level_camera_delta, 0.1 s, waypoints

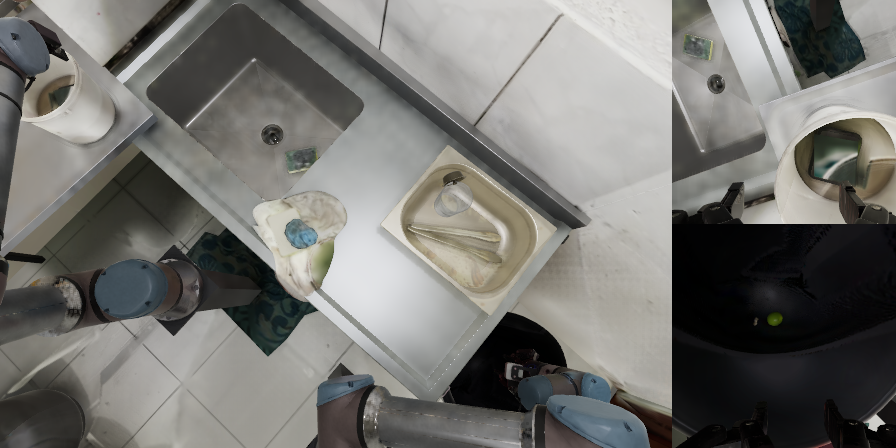R 509 1249 -217, -29 96 3, -62 -17 -77, 49. L -593 736 462, 9 97 21, -89 17 -42, 77. Camera 1893, 0 98 17, 100 0 0

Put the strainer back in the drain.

R500500500500500500499 L608496467499498500499
